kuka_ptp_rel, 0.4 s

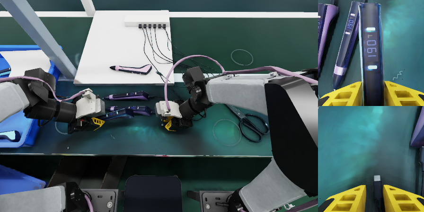R joints 19 107 55 -34 -39 -79, 258 -30 19, -16 61 -77, 98 19 -5, 19. L joints 16 86 48 -54 40 96, 248 196 83, 16 -62 -77, -98 -21 -4, 23. Camera 53 -3 563, 45 1 -89, 1 -100 0

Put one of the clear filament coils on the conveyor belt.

R: PTP_REL {A1 4.59, A2 -6.10, A3 0.42, A4 3.28, A5 2.03, A6 15.22}
R: GRIP(17.6)
L: PTP_REL {A1 12.72, A2 -0.53, A3 3.21, A4 -2.81, A5 0.37, A6 -1.88}
L: GRIP(0.0)
